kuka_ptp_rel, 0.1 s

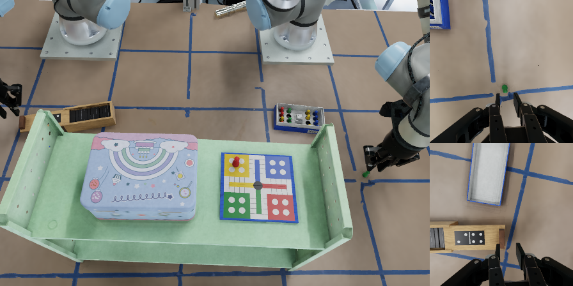R joints 57 -93 131 -129 -90 -46, 398 -470 89, 0 1 -100, 21 -98 0, 30. L joints -63 -109 -112 -49 90 -149, 536 503 62, 0 0 -100, 7 100 0, 27. Camera 889 38 807, -49 5 -87, 1 100 5

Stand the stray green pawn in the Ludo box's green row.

L: PTP_REL {A1 -0.06, A2 -0.66, A3 -0.24, A4 0.89, A5 0.00, A6 -0.03}
L: GRIP(25.9)
